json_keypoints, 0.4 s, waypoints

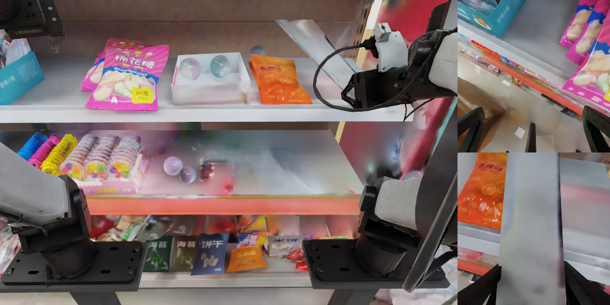R 268 -273 364, 84 18 -51, 23 -97 5, 54. L 215 338 465, 53 30 -79, 50 -87 0, 98. Camera -249 2 598, 80 -2 -60, -1 -100 1
{"right": {"points": [166.9, -294.6, 425.3, 259.4, -237.1, 362.6, 276.7, -309.3, 365.9]}, "left": {"points": [151.2, 301.7, 559.5, 244.3, 287.0, 464.8, 185.9, 389.0, 464.5]}}

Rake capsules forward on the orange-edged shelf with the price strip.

{"right": {"points": [194.9, -302.2, 416.8, 285.5, -284.4, 338.3, 285.7, -318.5, 338.2]}, "left": {"points": [149.8, 302.4, 559.0, 243.7, 287.3, 464.9, 185.1, 389.7, 464.0]}}
